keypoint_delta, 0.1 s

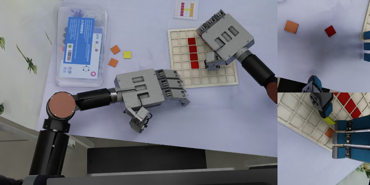R 248 887 406, 31 95 6, 2 5 -100, 11, tips -99 -69 134, -89 -97 126, -59 -104 114, -34 -119 109. L 31 874 187, -15 98 -13, 66 19 73, 142, tips -105 37 147, -155 202 129, -125 219 128, -95 235 127. Camera 907, 0 96 28, 100 0 0

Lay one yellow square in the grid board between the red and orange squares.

R500500500500500504500500495i500499501m500500500r500500500 L500500500500500500500500500i501499501m500499500r500499500
